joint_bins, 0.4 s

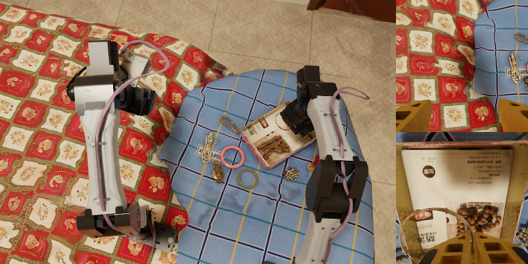R joints 16 126 109 -69 0 52, 426 -105 105, 7 2 -100, -59 -81 -6, 3. L joints 24 80 103 -86 12 22, 271 311 322, 48 -2 -88, -2 -100 1, 58. Camera -68 33 1070, 37 13 -92, 32 -95 0

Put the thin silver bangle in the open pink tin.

126 166 178 117 128 139 0 128 128 128 128 128 128 156
